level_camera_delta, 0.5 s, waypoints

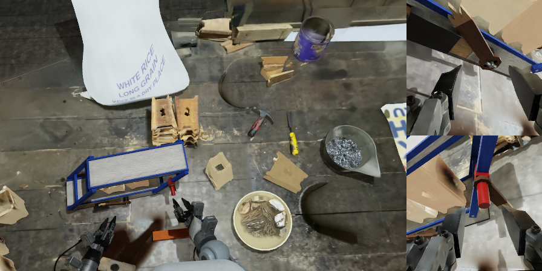R -88 1304 337, -45 49 74, 85 50 18, 39. L -373 1411 284, 22 31 92, 79 -61 2, 47. Camera 1494, 1 90 43, 100 -1 0

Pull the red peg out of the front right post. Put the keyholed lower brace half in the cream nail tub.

R499500499500500500499 L505503510499480489499
